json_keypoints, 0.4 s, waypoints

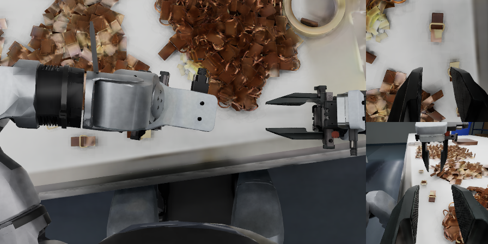R 186 -115 106, 2 100 4, 100 -2 -2, 32. L 199 47 69, 1 -7 -100, -99 15 -2, 28. Camera 133 -6 715, 8 3 -100, -1 -100 -3
{"right": {"points": [183.9, -235.2, 101.3, 160.5, -114.8, 106.2, 212.4, -115.9, 105.3]}, "left": {"points": [197.8, 55.9, 189.1, 175.0, 50.7, 69.0, 222.2, 43.6, 69.8]}}

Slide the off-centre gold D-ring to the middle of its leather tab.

{"right": {"points": [185.0, -235.1, 102.7, 161.1, -114.6, 106.4, 214.3, -115.8, 105.5]}, "left": {"points": [197.9, 62.9, 198.3, 174.2, 53.7, 78.5, 222.5, 46.0, 79.5]}}
